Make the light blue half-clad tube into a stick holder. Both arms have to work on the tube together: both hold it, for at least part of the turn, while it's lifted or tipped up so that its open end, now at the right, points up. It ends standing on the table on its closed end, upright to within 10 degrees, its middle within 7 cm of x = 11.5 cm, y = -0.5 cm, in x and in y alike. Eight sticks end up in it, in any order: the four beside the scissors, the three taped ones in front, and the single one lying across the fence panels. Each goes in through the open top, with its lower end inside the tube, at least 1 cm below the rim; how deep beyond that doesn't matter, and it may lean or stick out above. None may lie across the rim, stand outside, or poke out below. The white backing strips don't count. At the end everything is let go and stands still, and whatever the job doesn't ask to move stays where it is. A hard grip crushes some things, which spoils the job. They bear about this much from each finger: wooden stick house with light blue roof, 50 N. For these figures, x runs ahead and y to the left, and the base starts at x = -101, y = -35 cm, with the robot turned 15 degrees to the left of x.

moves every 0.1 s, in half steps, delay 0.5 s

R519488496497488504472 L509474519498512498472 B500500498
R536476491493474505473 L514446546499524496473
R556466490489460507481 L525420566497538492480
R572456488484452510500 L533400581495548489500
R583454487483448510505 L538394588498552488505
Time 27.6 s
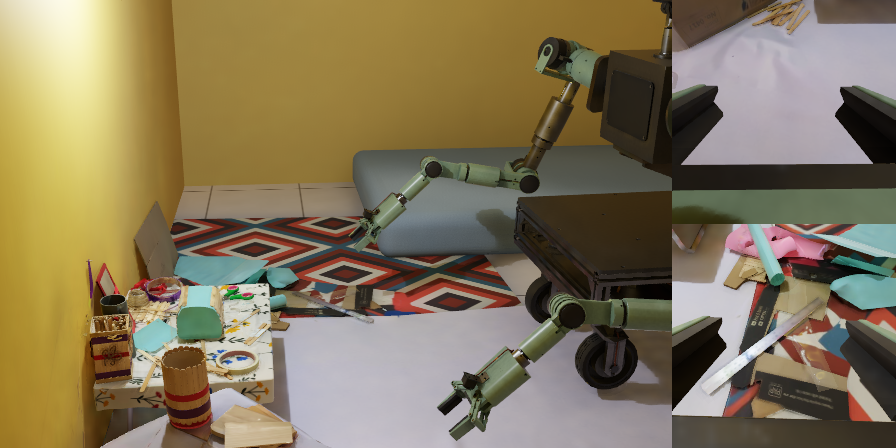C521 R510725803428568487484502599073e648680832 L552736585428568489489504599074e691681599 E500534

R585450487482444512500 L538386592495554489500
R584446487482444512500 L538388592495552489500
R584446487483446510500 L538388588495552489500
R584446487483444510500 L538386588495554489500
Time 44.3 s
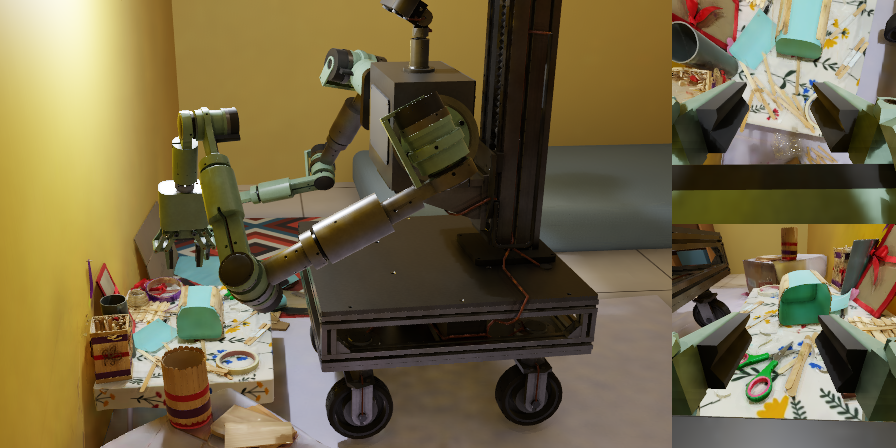C521 R423702718511519403401509490048e489673805 L418667631488595530596504527047e458634554 E500558

R510522443 L477518578486502500500
R505516460 L486512557492502501500e500448563
R503506480 L494504529e497464524
R501500494 L497498508
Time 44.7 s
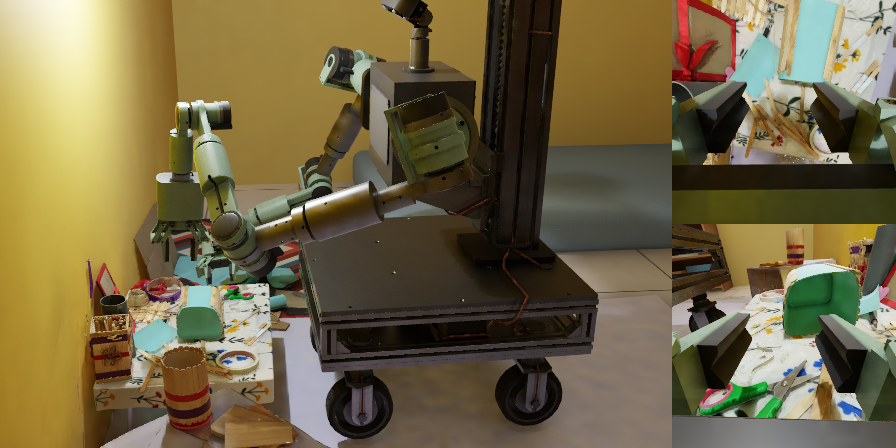C521 R426710700514513402402513487048e487677793 L411673654489598517597507524047e453624578 E500558

hold
hold
hold
R505502478500500500495
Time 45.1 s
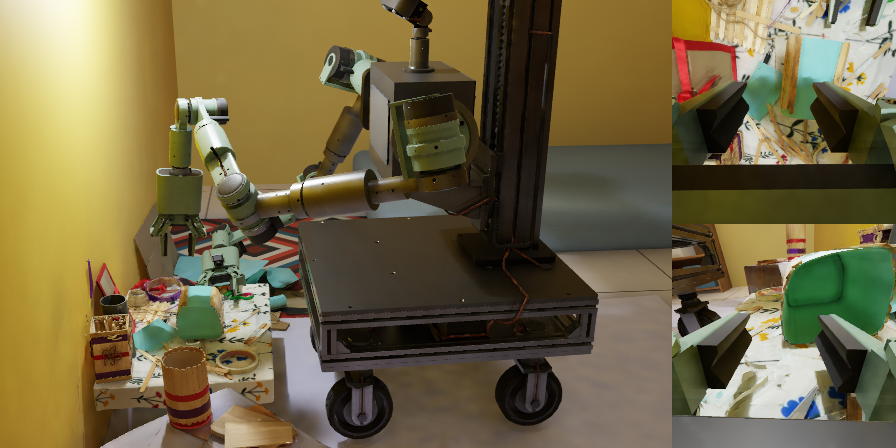C521 R427714691514513402402513488048e487678786 L407676667488599510597509521047e453616594 E500558

R511504461500500500495
R512504457500500500495
R507504461500500500493
R505504464500500500493
R505504466500500500493
R504502482500500500493
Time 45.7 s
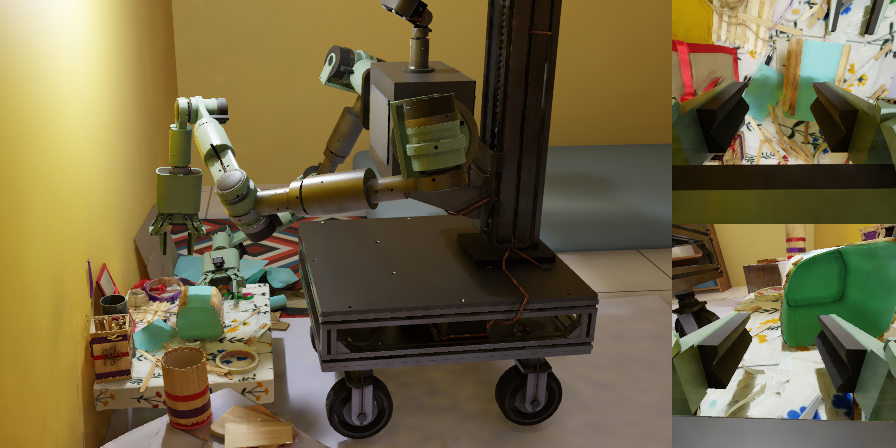C521 R429714686514513402402513487043e488679783 L407676667488599509597509521047e453615594 E500558

R501500496498500500493
R500500500500500500493
R500500500500500500493
R500500500500500500493
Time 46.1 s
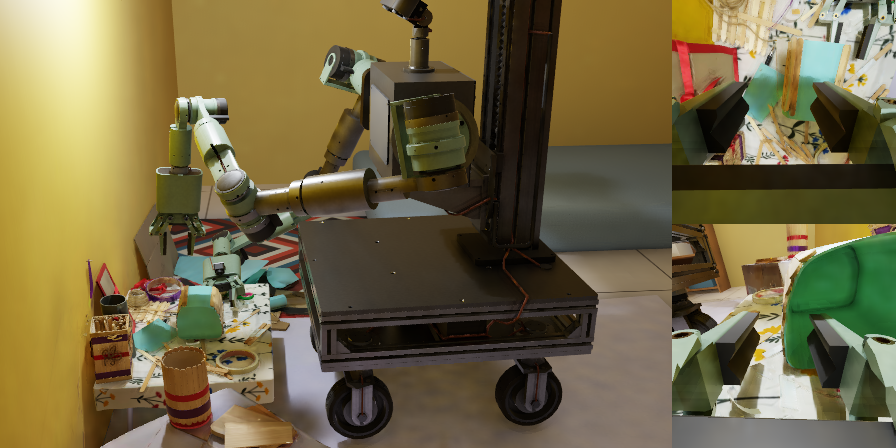C521 R430715679514513402402513487034e489680780 L407676667488599510597509521047e453615594 E500558

R500500500500500500493
R500502500500500500493
R500500500500500500493
R500498500500500500493
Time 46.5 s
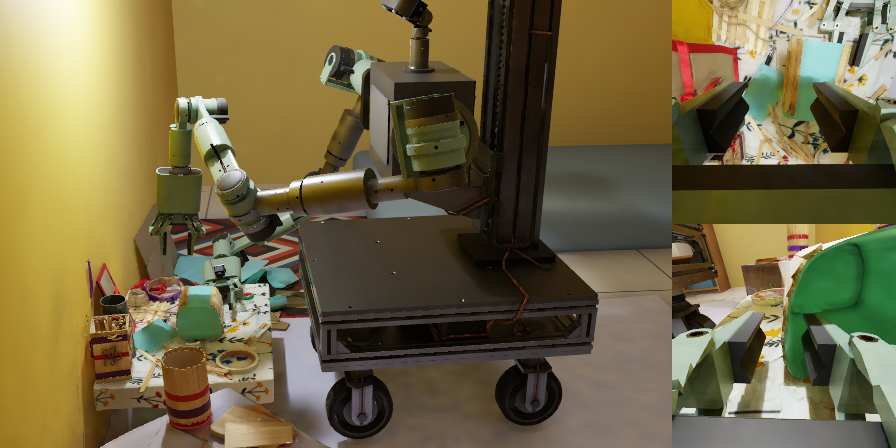C521 R430715678514513402402513487025e489680778 L407676667488599510597509521047e453614594 E500558

R500500500500500500495
R500502500500500500495
R500500500500500500495
R500500500500500500495
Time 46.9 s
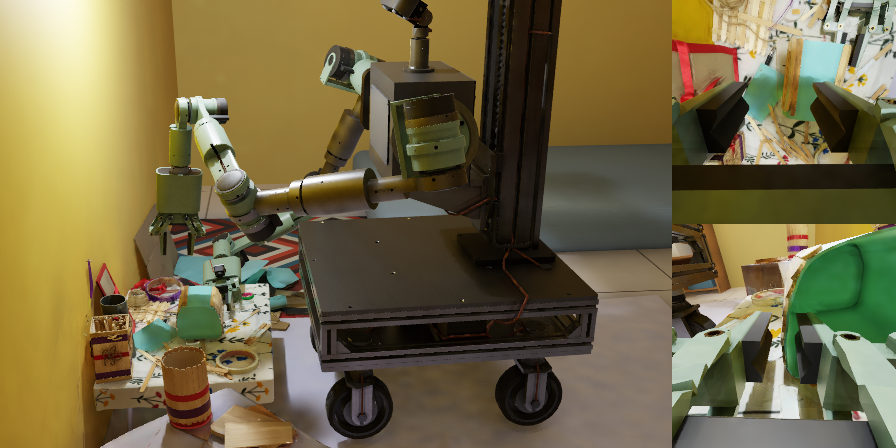C521 R430715678514513402402513487013e489680778 L407676667488599510597509521047e453614594 E500558

hold
hold
hold
R500500500500500500507
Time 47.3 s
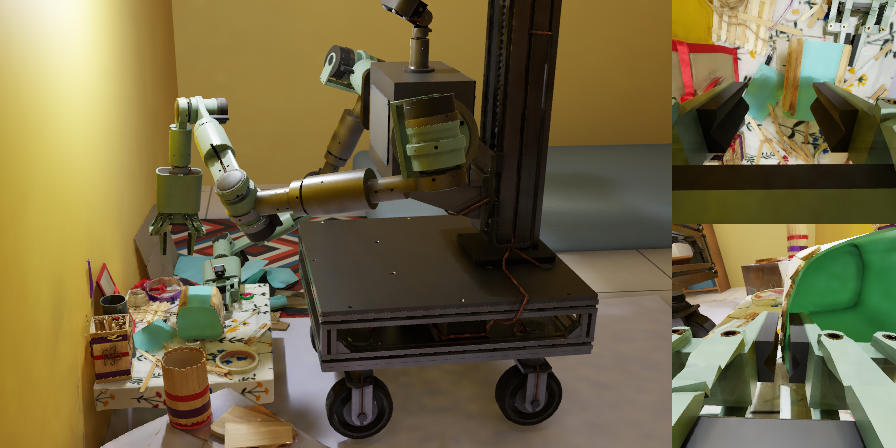C521 R430715678514513402402512487004e489680778 L407676667488599510597509521047e453614594 E500558

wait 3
R500484498512500502500 L500504500
R501468494524500503500 L500508502
R501452490535498509500 L500510502
R504446488545498508500 L499510504e495486495
R502454484551500511500 L501512504e493482493
R500458482553498511500 L500510502
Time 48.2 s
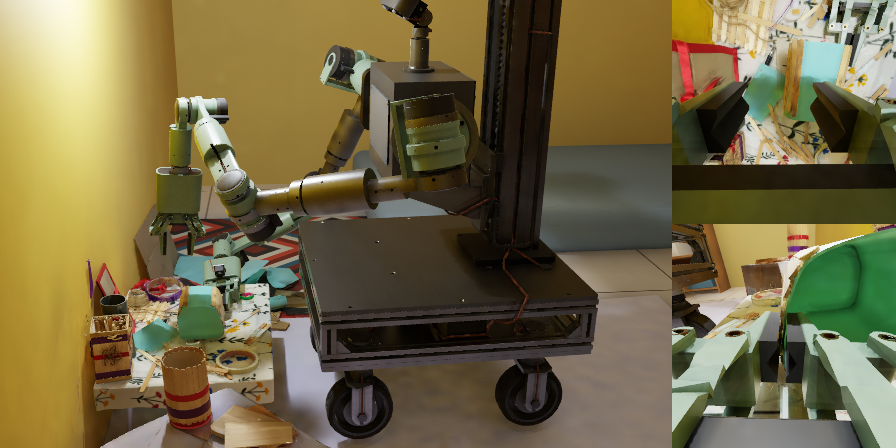C521 R430713678515519403402514488004e489680781 L407676667488599510597510521047e453614594 E500558

R498466482551498511500 L498508502
R499470480547498510500 L502508502
R498478482537498509500 L502508502
R498482484529498508500 L500506502e493482495
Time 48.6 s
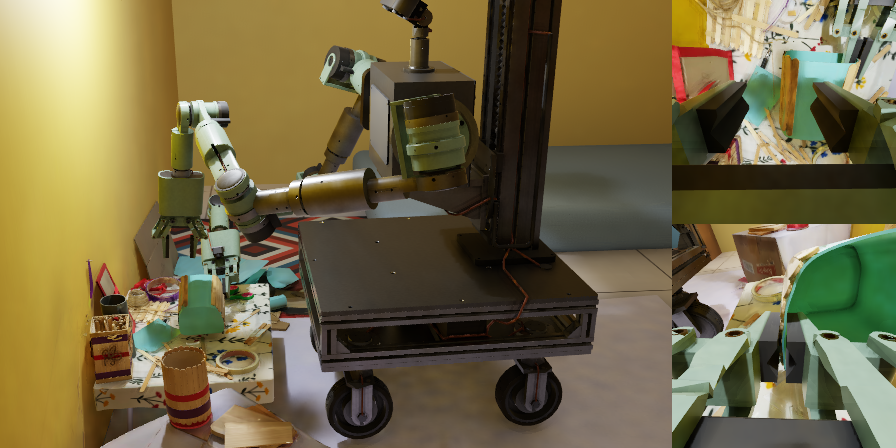C521 R431703675513551415401514493004e482677783 L407679668488599510597509521047e452614594 E500558

R497490492516498504500 Le493480495
R498496498
hold
hold
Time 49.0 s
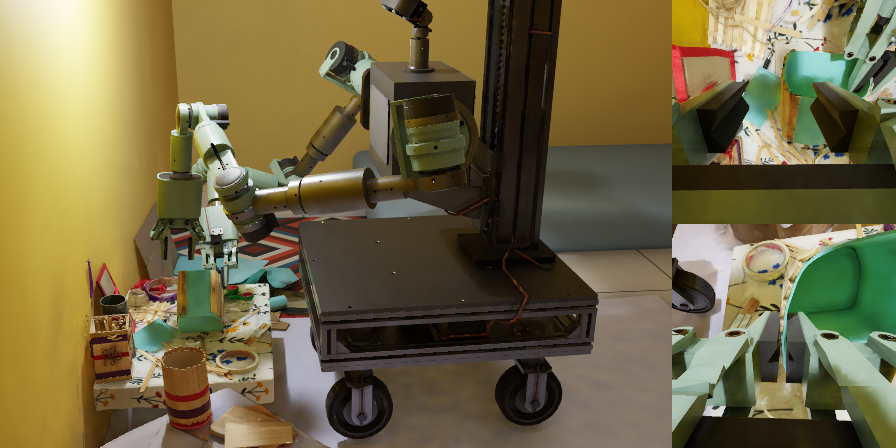C521 R431698671510574434401511497004e469673779 L407680668488599510597509521047e452613594 E500558

hold
hold
L496528499500500500495
L494558499500500500495
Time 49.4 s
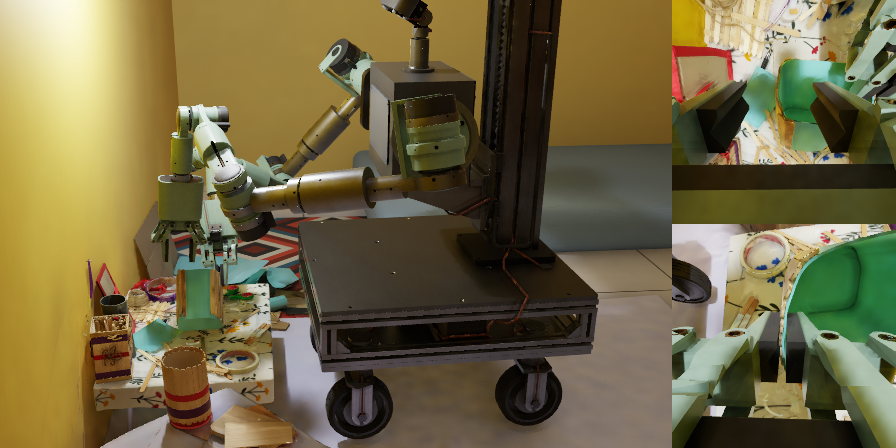C521 R431696669510579439401509496004e463670773 L407681668488599510597509521047e452612593 E500558

L496560501500500500495
L495552503500500500493
L495546503500500498493e505504507
L495542503500500498493e503500506
L498520502500500500493
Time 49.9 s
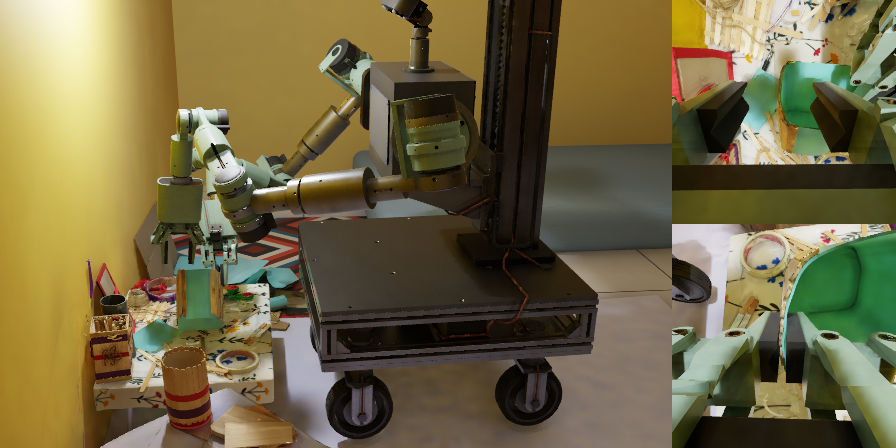C521 R431696669510579439401509496004e463670773 L406686668488599510597510522044e452613593 E500558

L500504502500500500493
L500500500500500500493
L500500500500500500493
L500500500500500500493
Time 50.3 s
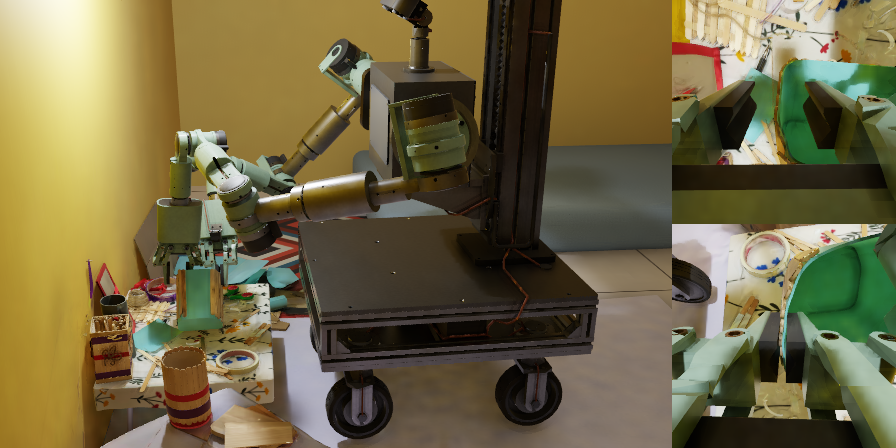C521 R431696669510579439401509496004e463670773 L405696669489599510597509522035e454617594 E500558

L500500500500500500493
L500500500500500500493
L500500500500500500493
L500500500500500500493
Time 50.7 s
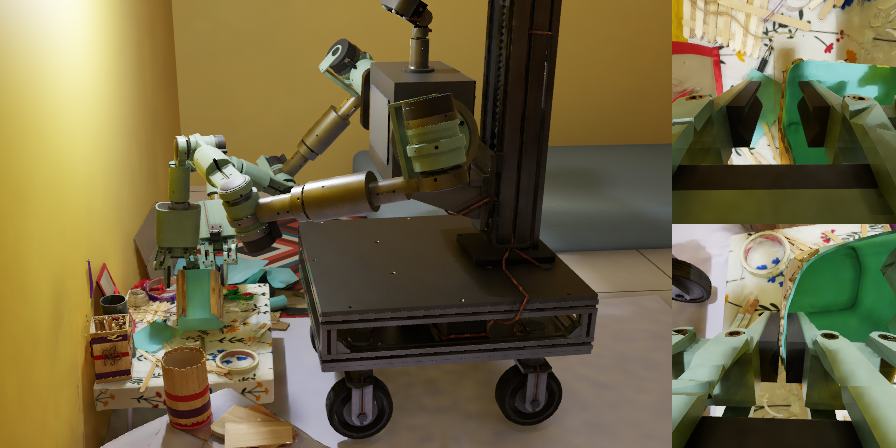C521 R431696669510579439401509496004e463670773 L405697669488599510597509522026e454617594 E500558

L500500500500500500495
L500500500500500500495
L500500500500500500495
L500500500500500502495
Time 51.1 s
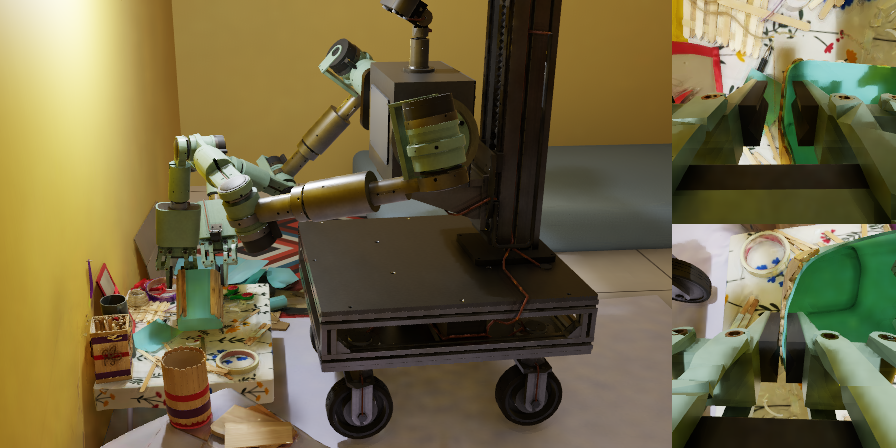C521 R431696670510579439400509496004e463670773 L405697669489599510597509522013e454617594 E500558

L500500500500500500495
L498500498500500500495
L500500500500500500495
L500500500500498500507
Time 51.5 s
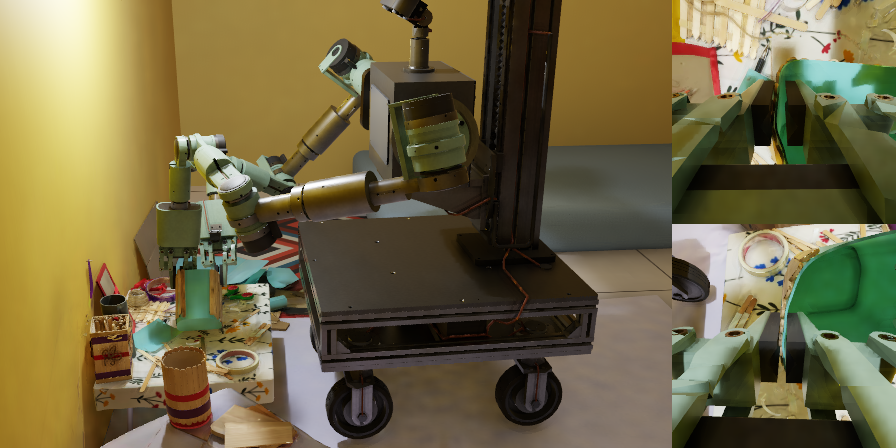C521 R431696670509579439400508496004e463670773 L405697669489599510597509521006e454617594 E500558

hold
hold
hold
R501496494510500501500 L501496494510500501500
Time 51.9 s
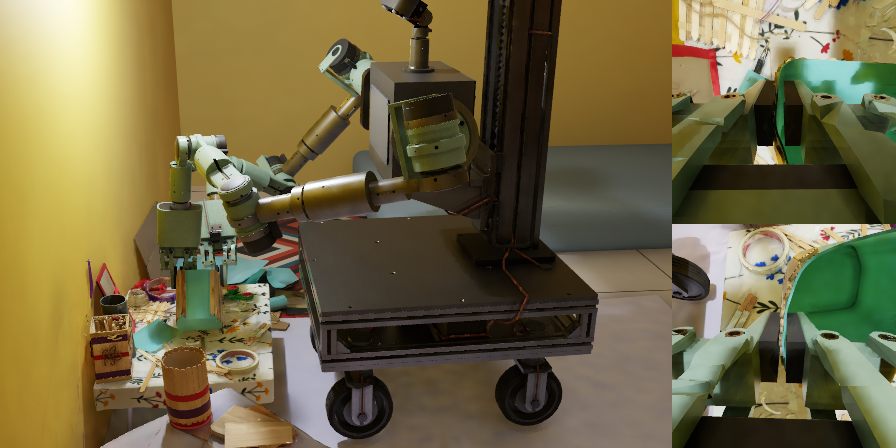C521 R431697670509579440400508496004e463670773 L405697669489599510597509521006e454617594 E500558

R501492490520500503500 L501492490520500503500
R500488488532500504500 L500490486532500504500
R500486488542500505500 L500486486542500505500
R498484484547498508500 L497492477548500504500
R499486480553498509500 L501494478552500505500
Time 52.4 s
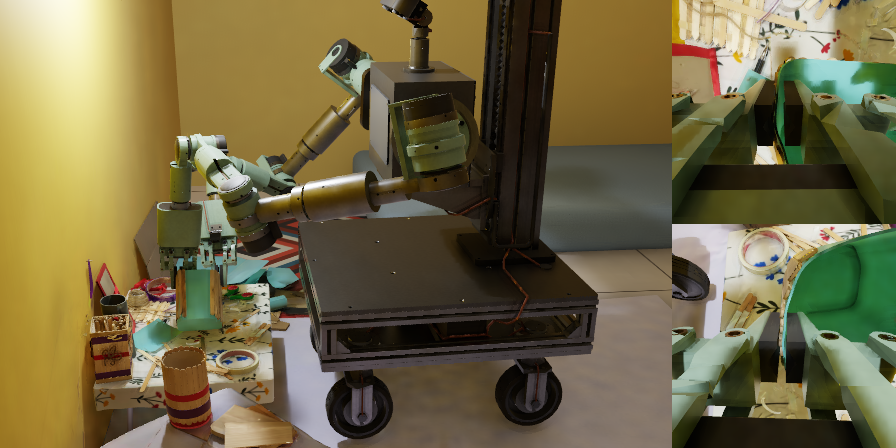C521 R431696670509582444400509497004e459667768 L406696669488598515597509521006e454621586 E500558

R499492480549498508500 L501502476550498505500
R499496480545498508500 L505508478546498504500
R502502484538498505500 L504510482538500503500
R502502486527498506500e519466422 L504512486530500502500
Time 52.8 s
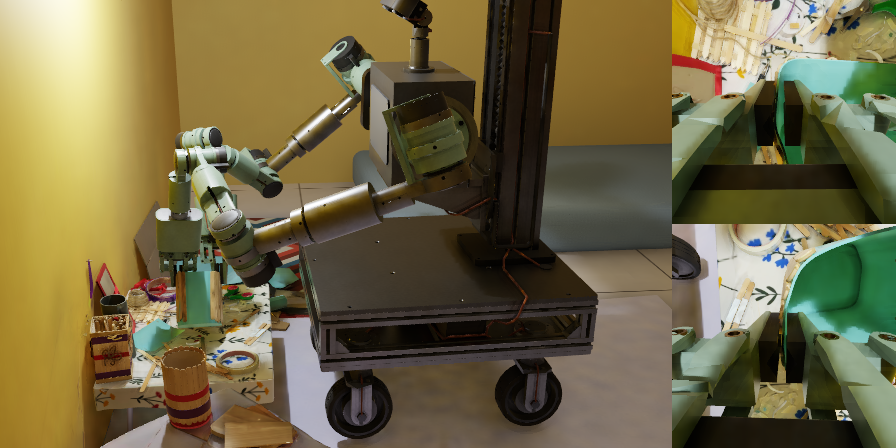C521 R431694668506595468400506500004e451658754 L406694667485590541597506522006e456631567 E500558

R501502494516500502500e518488456 L501508492514498500500
R503500496 L501504496
hold
hold
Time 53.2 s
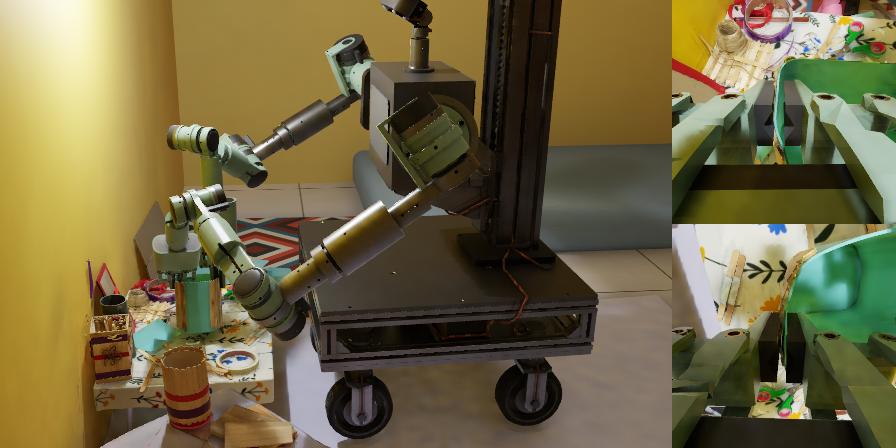C521 R431695664501600505400501501004e446645730 L406693663481568571597502524006e468646545 E500558

hold
R500502500 L500502500
R500506500 L500506500
R500506500 L500504500
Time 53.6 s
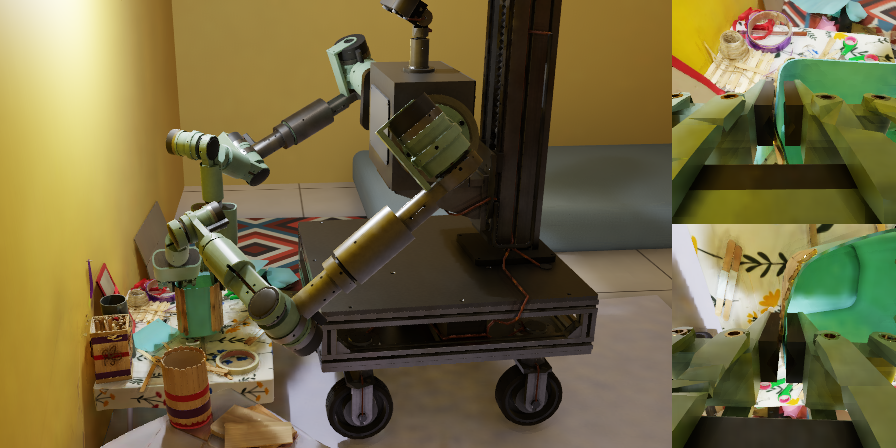C521 R431695663501600510400500500004e447642724 L406694662481565573597501525006e473649541 E500558

R500506500 L500504500
R500508500 L500508500
R500508500e514514498 L498506500
R502506500e517514496 L498506500
R502508500 L500508500
R500508500 L500506500
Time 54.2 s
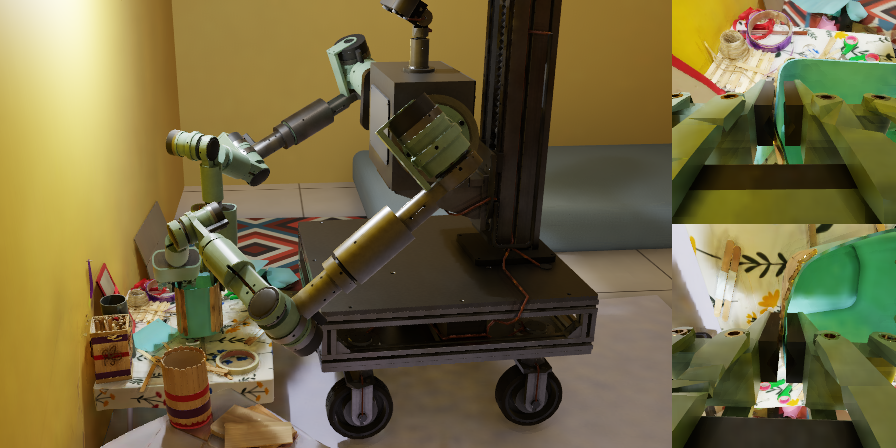C521 R431696663500600510400500500004e448643723 L406695662481565573597501525006e473649541 E500558

R500506500 L500506500
R502506500 L500508500
R500506502 L500506500
R500508500 L500506500
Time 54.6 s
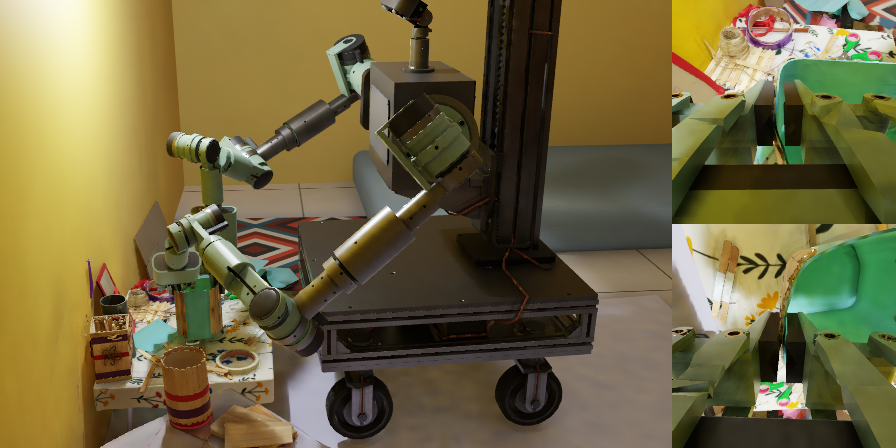C521 R431697663500600509400500501004e449644723 L406696662481566573597501525006e473650541 E500558

R500508500e512512500 L498508500
R500506500e512512500 L498506500
R500500500 L500500500
R500500500 L500500500
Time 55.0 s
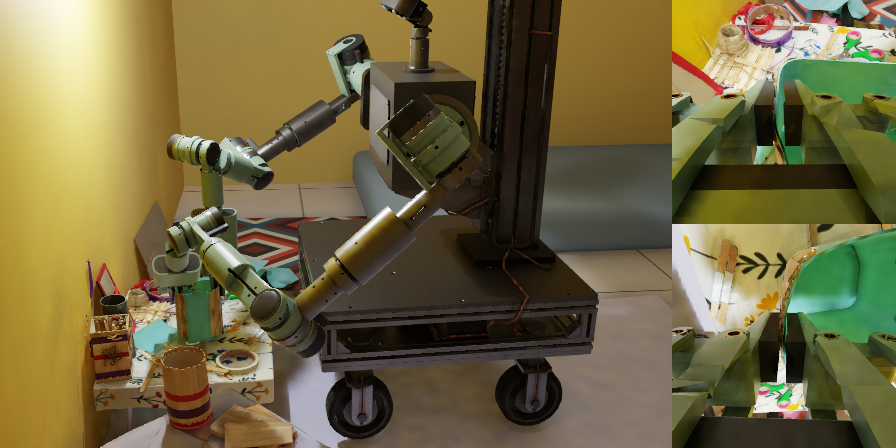C521 R431698663500600509400500500004e450645723 L406697662480565573597501525006e473650542 E500558

L500502498
L502500498
hold
R500502500500500500514 L500500498500500500514
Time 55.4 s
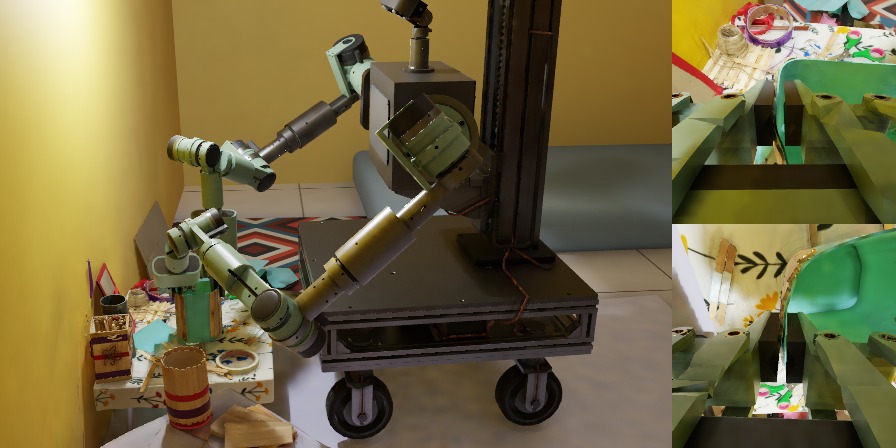C521 R431699663500600510400500501004e451646723 L406698662480565573597501525006e474651542 E500558

R500502500500500500514 L500500500500500500512
R500500500500498500511 L502500500500502500509
hold
hold
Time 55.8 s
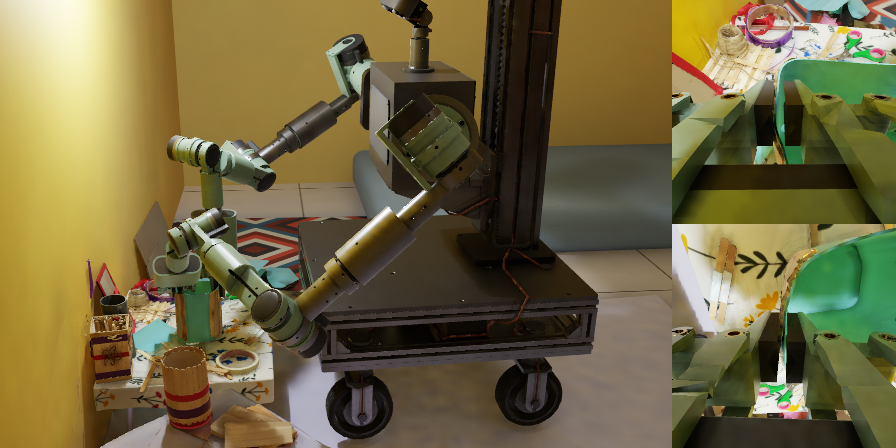C521 R431699663500600510400500501004e451646723 L406698662480565573597502525006e474651542 E500558

hold
hold
hold
hold
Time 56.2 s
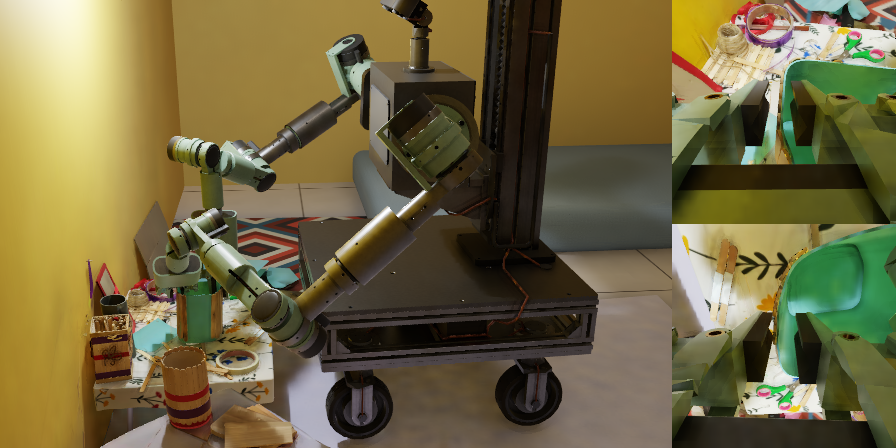C521 R431699663501600509400501501017e451646723 L406698662481565573597501525016e474651541 E500558

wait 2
R497466506500502500512 L504488486
R494432513500502500512 L506476471
R471442563496510501509 L512462455500498500540
R448464612492520503500 L519450446500498500540
R440478631492522501500 L527446437500500502540
R437484637492522501500 L532442432500500500524
R451534606494520501500e507546594 L534440432500500500512
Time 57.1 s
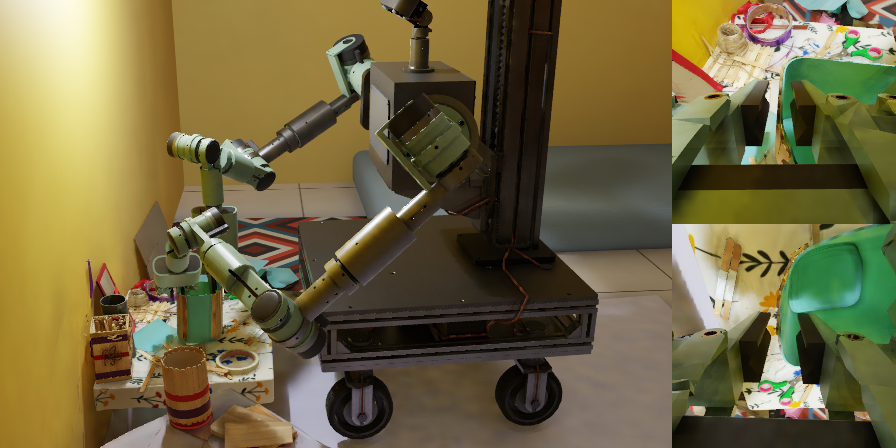C521 R431693664501600510400501501026e449646726 L407695659481565573597501524016e474650538 E500558

R463584578496518501500e534560579 L531442434500500500505
R486616532498512500500 L528450443
R500632498 L525458451
R504602488498502500500 L519470464e515494476
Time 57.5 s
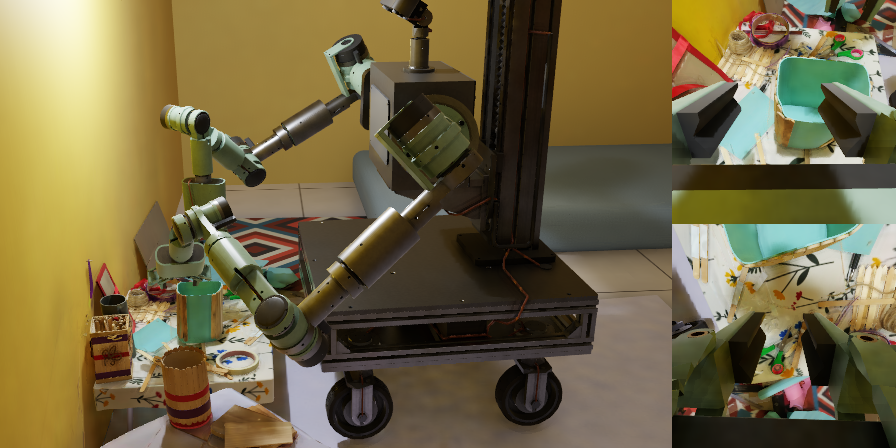C521 R419686689500600503401500516027e445650742 L412684647480565573597501525065e477646526 E500558

R503570492 L511478475e510498485
R502534498 L506490489
R502508500
hold
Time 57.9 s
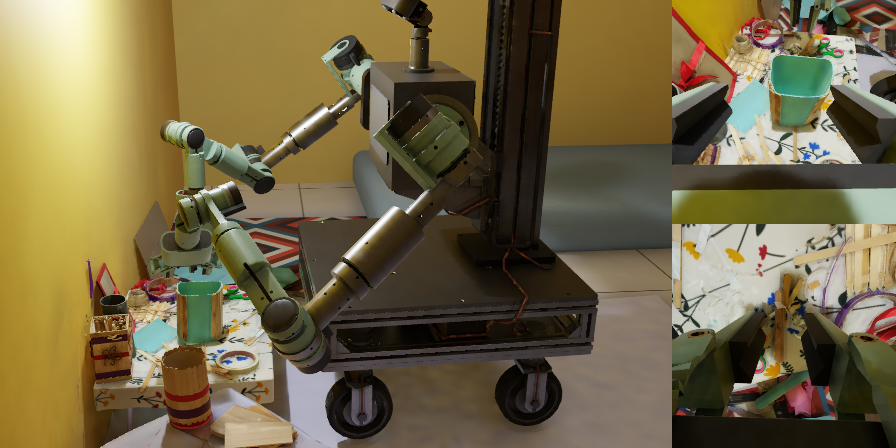C521 R415708698500600500403500525027e449659755 L419672635481565574597501524068e481642516 E500558

hold
R498504500
R498506500
R498508500
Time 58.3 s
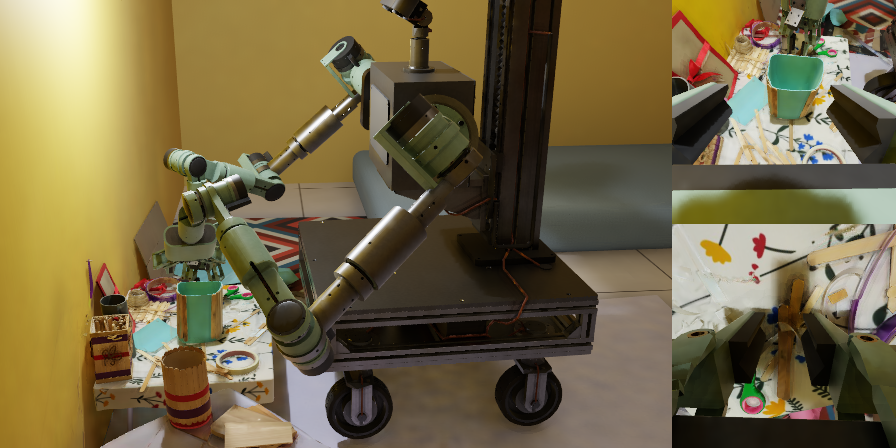C521 R415718698501600500403501525027e454663757 L420669632481565574597501525068e482641512 E500558

R498508500
R498508502
R498508502
R500508500
R498508500
R498510502
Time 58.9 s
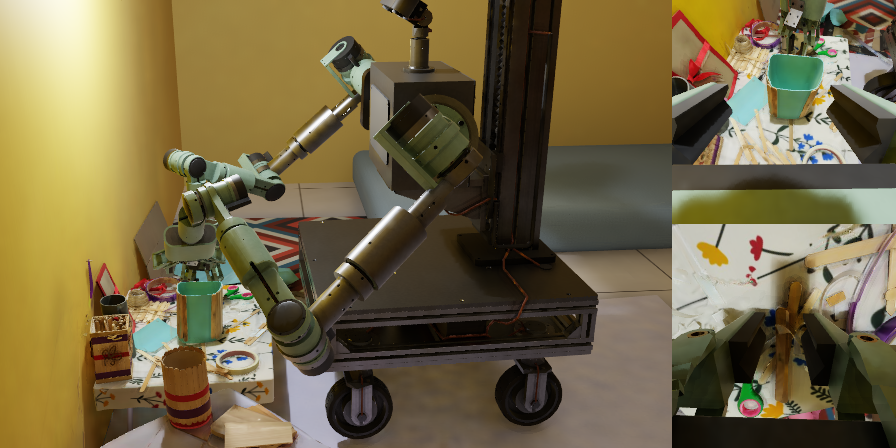C521 R415719698500600500403500525027e454663757 L420669632481565574597501525068e482641512 E500558

R498508502
R500508500
R500508500
R500506500
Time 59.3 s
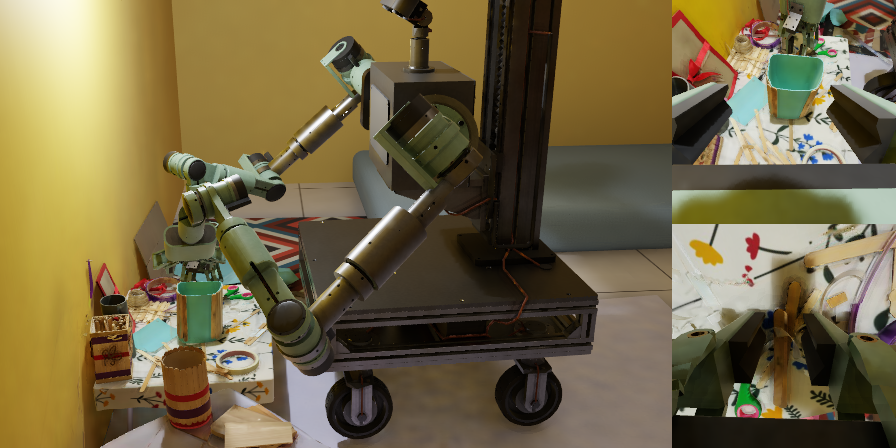C521 R414721698500600500403500525027e455664757 L420669632481565574597501525068e482641512 E500558

R500506500
R500508500
R500506500
R500506500
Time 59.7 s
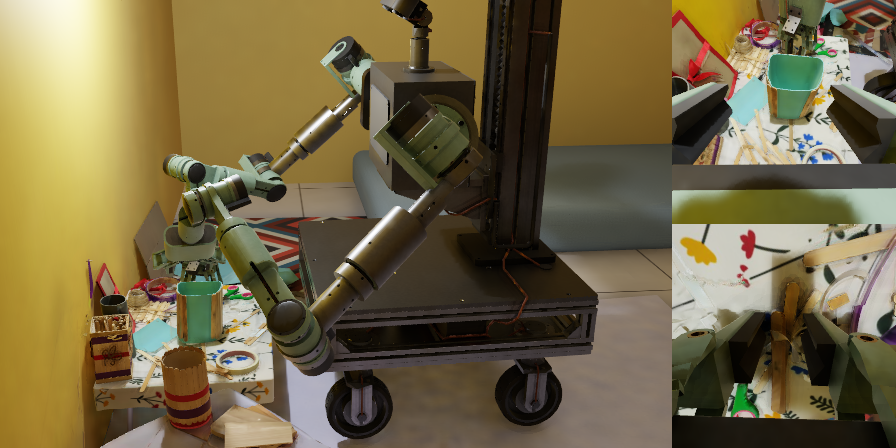C521 R414722698500600500403500525027e455664758 L420669632481565574597501525068e482641512 E500558

R502508500
R500500500
R500500500
R502502500
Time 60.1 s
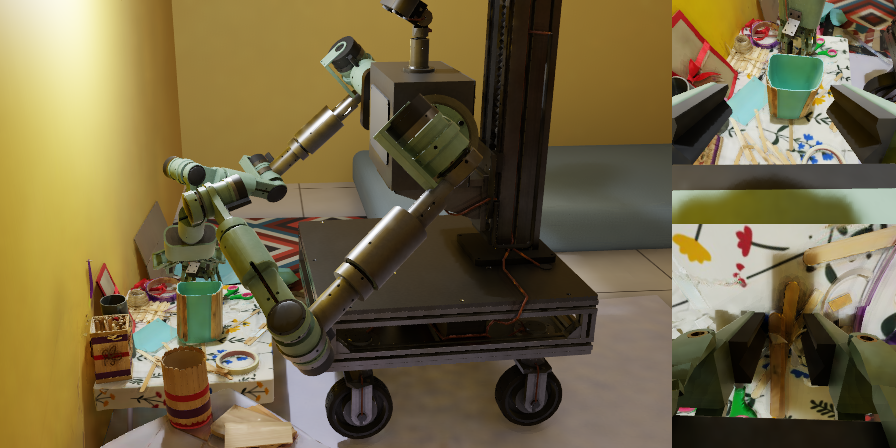C521 R414723698500600500403500525027e456664758 L420669632481565574597501525068e482641512 E500558

R500498500
R502496502
hold
hold
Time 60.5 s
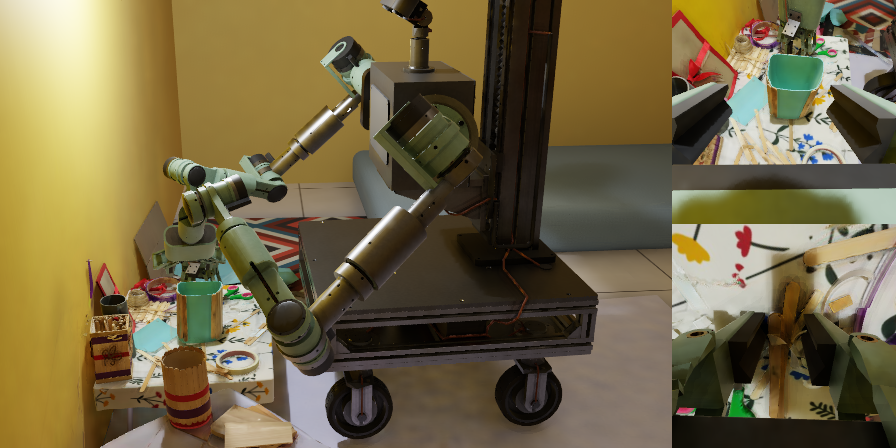C521 R414723698500600500403500525028e456664758 L420669632481565574597501525068e482641512 E500558

R500500500
R500498500500500500478
R500500500500500500478
R500500500500500500486
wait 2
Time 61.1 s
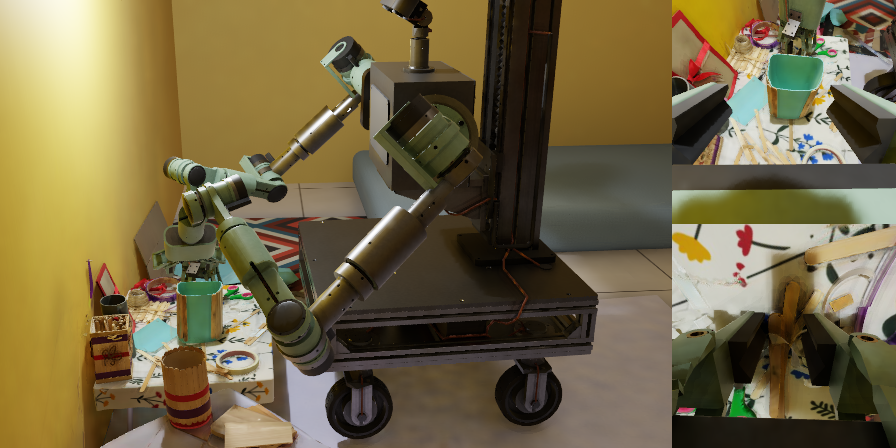C521 R414723698500600500403500525028e456664758 L420669632481565574597501525068e482641512 E500558

hold
R500486500
R500470500
R500480500
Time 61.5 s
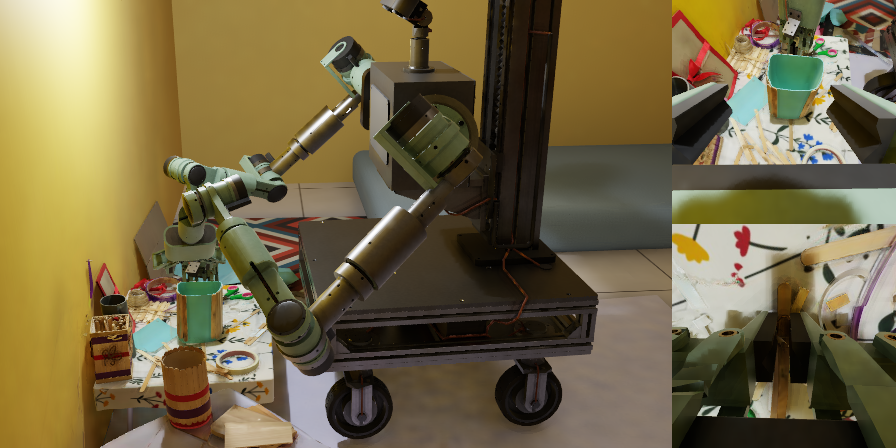C521 R414723698500600500403500525008e455664758 L420669632481565574597501525068e482641512 E500558

R498496500
hold
hold
R504464486498498500500
R506432473496496499500
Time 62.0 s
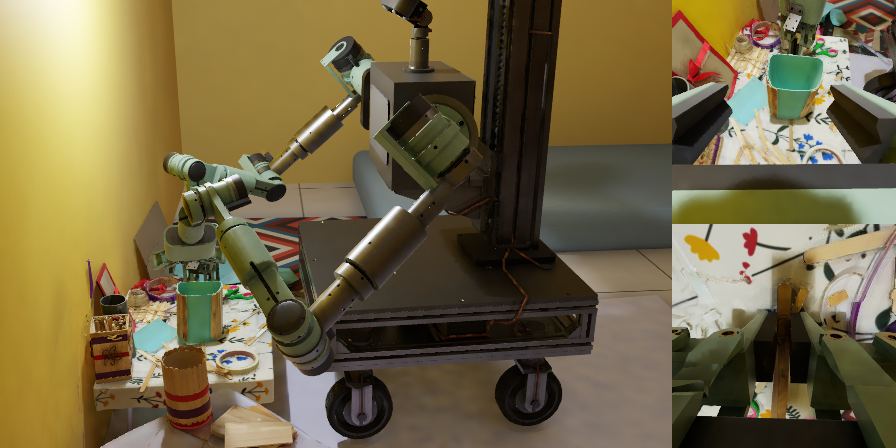C521 R414720698500600500403500525008e455664757 L420669632481565574597501525068e482641512 E500558

R509410449476488497500
R516398425458478496500
R519396418452474496500
R517398418450472493500
R517400418450472493500
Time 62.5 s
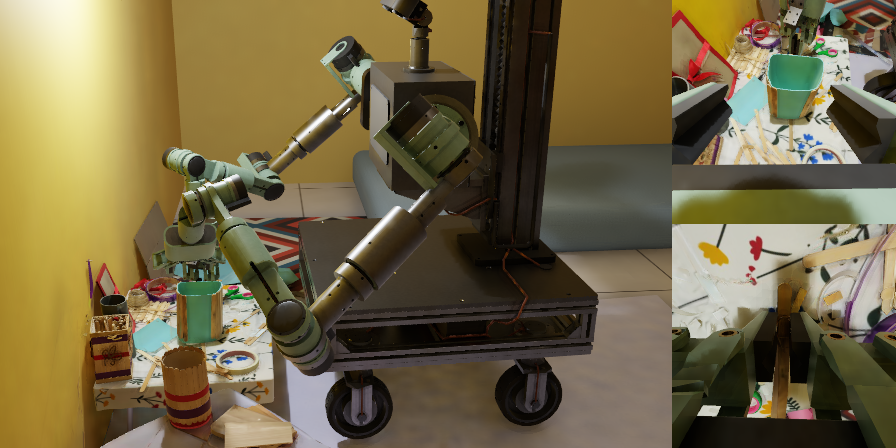C521 R415713696501600499403501524008e453662756 L420669632481565574597501525068e483641512 E500558

R519396416450474493500
R515410417448472495500
R511426417446470495500
R506460426449474491500
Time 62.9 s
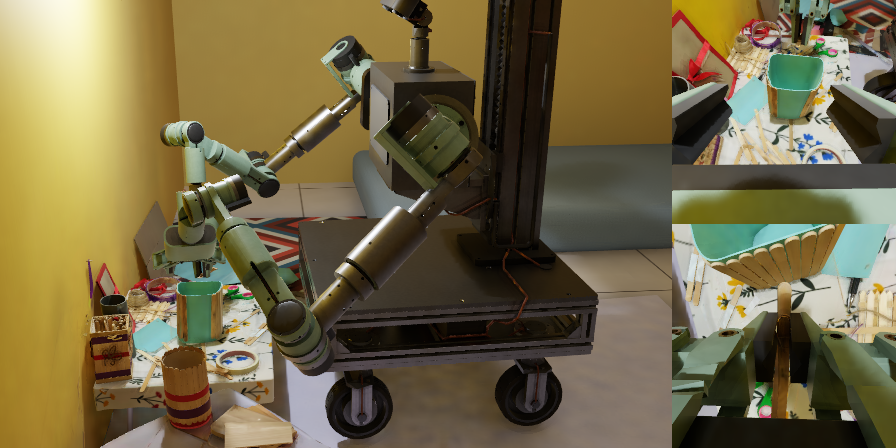C521 R419688676510592462401510500008e451659753 L420669631481565574597501525068e483641512 E500558

R503488436451474491500
R498530467462480495500
R497560496474486495500
R496572512482490496500
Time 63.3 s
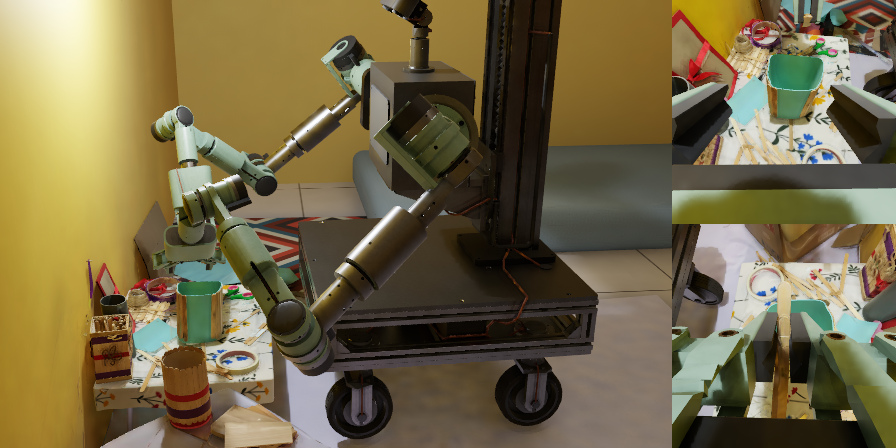C521 R422671661522574436403509477008e451658751 L420669631481565574597501525068e483641512 E500558

R495576520486494496500
R495568520488494496500
R496556516490494497500
R497530508494498497510
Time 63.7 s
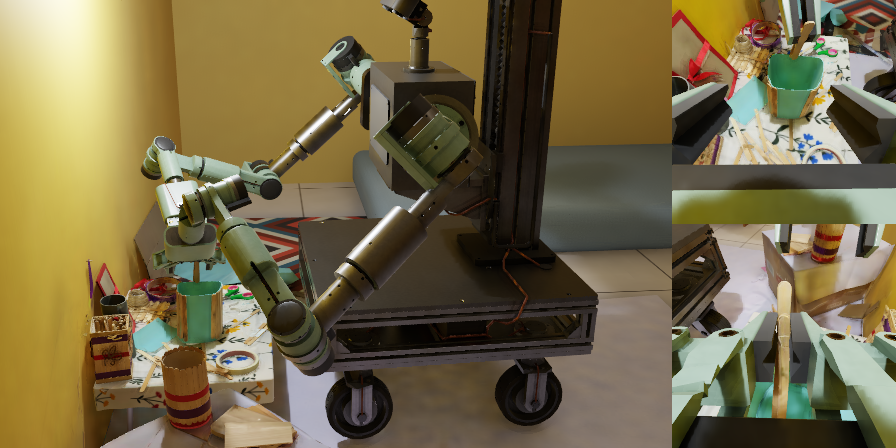C521 R422676652537552423409503458008e454661751 L420669631481565574597501525068e483641512 E500558

R500508502500502498510
R500500500500500500508
hold
hold
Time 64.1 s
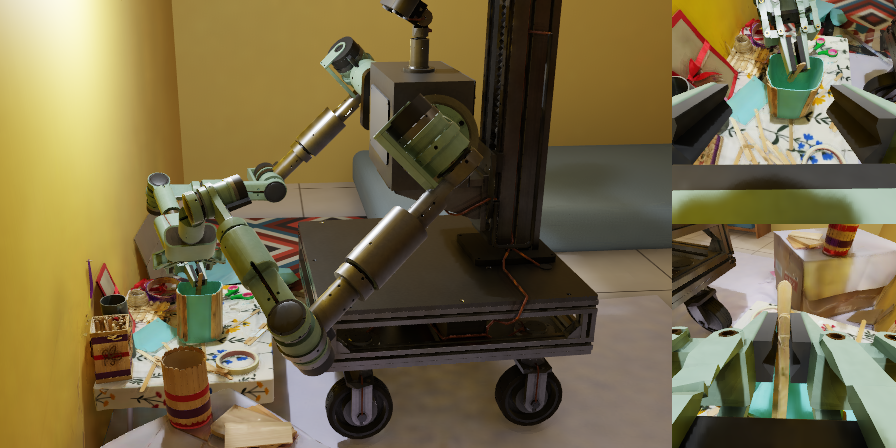C521 R421691656543543420412500453009e456663753 L420669631481565574597501525068e483641512 E500558

hold
hold
hold
hold
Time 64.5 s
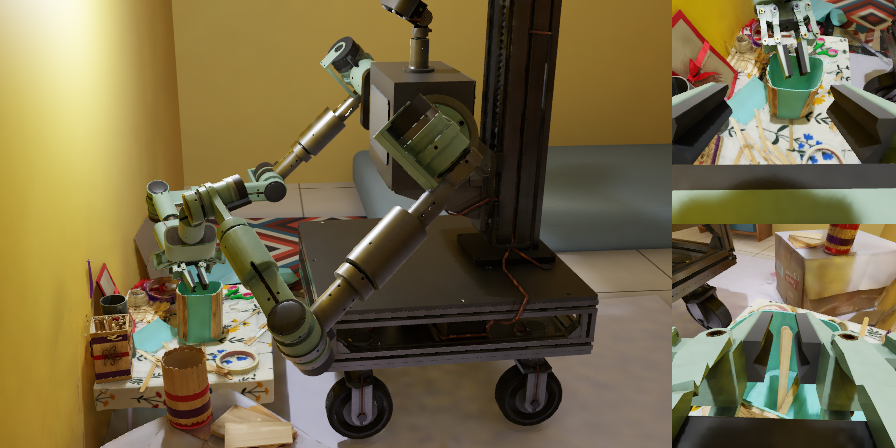C521 R421692656542543420412501453016e456663754 L420669631481565574597501525068e483641512 E500558

hold
hold
R499470506500504500507
R501438510502506500507
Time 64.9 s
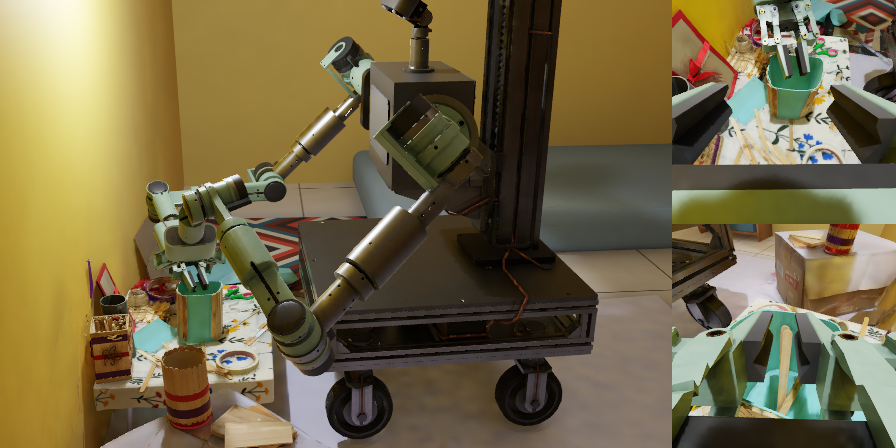C521 R421690656542543420411501454017e458665755 L420669631481565574597501525068e483641512 E500558

R502466557506530501506
R500500603508554501500
R503524624510560501500
R507536626510562497500
R507538626510562497500
R509540626512562498500
R506550620512562500500
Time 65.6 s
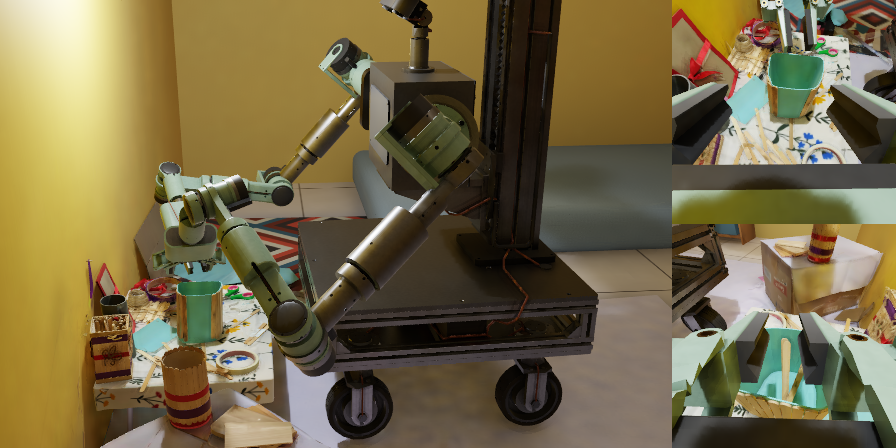C521 R421684670519546413402502480022e473672765 L420669631480565574597501525068e483641512 E500558

R505562614512562502500
R507594570508544499500
R506620527505526497500
R503594508503516496500
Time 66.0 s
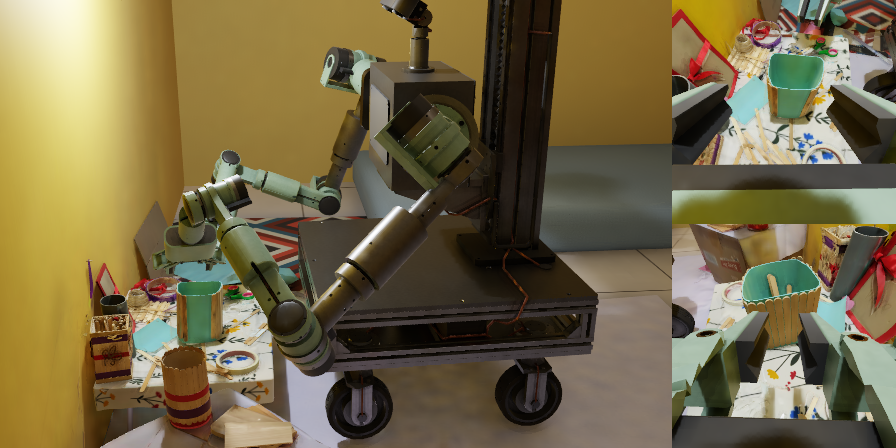C521 R420691697478553418404502528022e506681778 L420669631480565574597501525068e483641512 E500558

R502562502500510498500e530494500
R500528498e513496510
R502508500
hold
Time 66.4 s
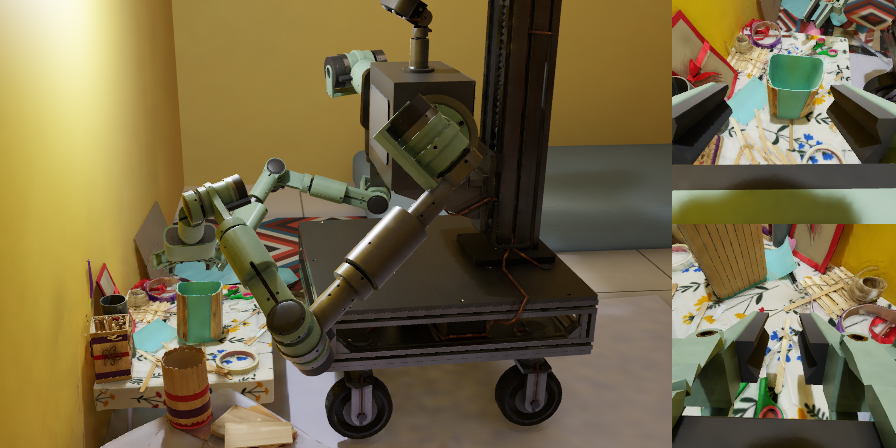C521 R421711710456557431416500554022e531680779 L420669632481565574597501525068e482641512 E500558

hold
hold
R498500498500500500477
R495502495500500500477
